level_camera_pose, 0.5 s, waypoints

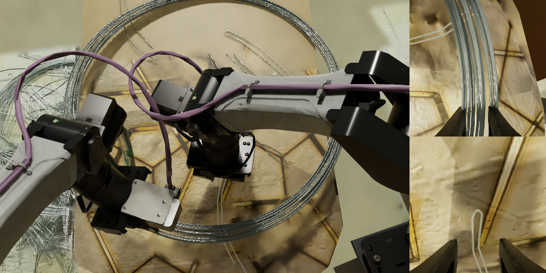R -32 817 210, -1 98 -21, 99 -2 -16, 31. L -141 763 124, 45 84 -30, -30 -17 -94, 17. Camera 852, -7 94 33, 100 8 0
R492704302499598479599498484031 L465691281545584470470483406017

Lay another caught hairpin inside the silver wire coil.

R492704301497598480599499483032 L465691281545584470470483406011
